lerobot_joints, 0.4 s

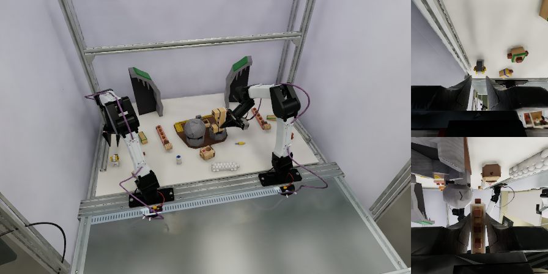R joints 17 102 73 -58 -48 94, 272 -68 149, -18 72 -66, -97 -25 -1, 31. L joints 23 113 95 -77 -6 32, 284 471 101, -12 8 -99, -14 -99 -6, 34. Camera -687 178 999, 72 -13 -69, -18 -98 0
{"right_j1.pos": 16.9, "right_j2.pos": 102.2, "right_j3.pos": 73.1, "right_j4.pos": -57.7, "right_j5.pos": -47.6, "right_j6.pos": 93.8, "right_grip.pos": 37, "left_j1.pos": 23.2, "left_j2.pos": 112.9, "left_j3.pos": 95.2, "left_j4.pos": -76.7, "left_j5.pos": -6.0, "left_j6.pos": 31.6, "left_grip.pos": 40}

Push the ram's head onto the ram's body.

{"right_j1.pos": 16.9, "right_j2.pos": 102.2, "right_j3.pos": 73.1, "right_j4.pos": -57.7, "right_j5.pos": -47.6, "right_j6.pos": 93.8, "right_grip.pos": 0, "left_j1.pos": 24.9, "left_j2.pos": 116.9, "left_j3.pos": 96.5, "left_j4.pos": -79.2, "left_j5.pos": -5.7, "left_j6.pos": 29.8, "left_grip.pos": 39}
